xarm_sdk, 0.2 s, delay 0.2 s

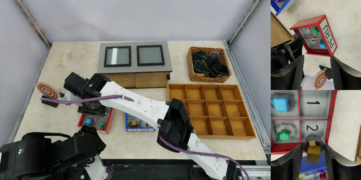R 262 160 87, 19 29 -94, 98 -11 16, 37. L 124 165 152, 38 -32 -87, -68 53 -50, 49. Camera -5 -5 709, 50 2 -87, 0 -100 -2
right.set_servo_cartesian([262.3, 159.6, 86.7, 170.0, -17.9, 86.5])
right.set_gripper_position(365)
left.set_servo_cartesian([123.6, 165.4, 151.8, -150.2, -0.8, -128.3])
left.set_gripper_position(474)

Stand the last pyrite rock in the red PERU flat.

right.set_servo_cartesian([269.3, 160.8, 38.7, 169.8, -18.4, 86.7])
right.set_gripper_position(232)
left.set_gripper_position(485)
